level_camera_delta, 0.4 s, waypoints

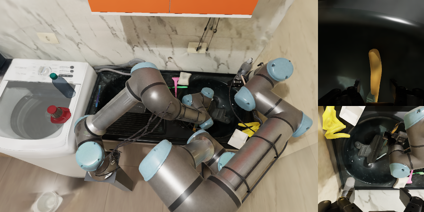R 400 690 526, 2 89 45, -100 0 6, 87. L 258 1132 494, -12 93 -35, -95 0 32, 60. Camera 1039, 0 86 51, 100 -1 0

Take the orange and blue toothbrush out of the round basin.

L500500500499500500460
